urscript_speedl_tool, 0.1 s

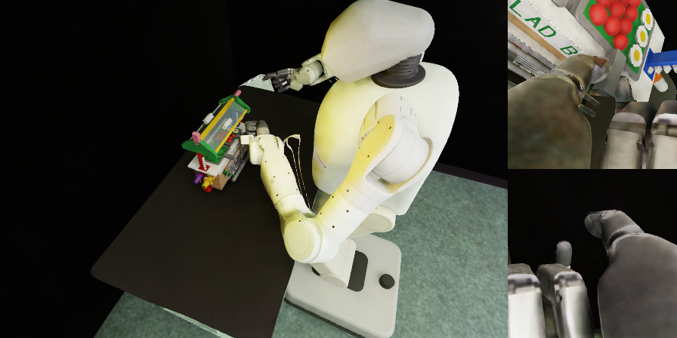R 53 680 1144, -98 5 -22, 11 -75 -65, 27, tips -32 -79 199, -28 -110 198, -15 -76 100, 4 -80 92, 22 -87 79. L -46 715 775, -80 42 44, 43 -11 89, 12, tips -29 94 190, -30 113 190, -12 79 98, 5 80 91, 24 86 80. Camera 863, 0 76 65, 100 0 0

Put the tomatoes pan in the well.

speedl(in_tool([0.000, 0.000, 0.000, 0.00, 0.00, 0.00]), a=5) # right
rq_move(179) # right
set_thumb([0.000, 0.000, 0.000]) # right
set_index([0.000, 0.000, 0.000]) # right
set_middle([0.000, 0.000, 0.000]) # right
set_ring([0.000, 0.000, 0.000]) # right
set_little([0.000, 0.000, 0.000]) # right
speedl(in_tool([-0.006, -0.003, 0.001, 0.00, 0.00, 0.00]), a=5) # left
rq_move(255) # left
set_thumb([0.000, 0.000, 0.000]) # left
set_index([0.000, 0.000, 0.000]) # left
set_middle([0.000, 0.000, 0.000]) # left
set_ring([0.000, 0.000, 0.000]) # left
set_little([0.000, 0.000, 0.000]) # left
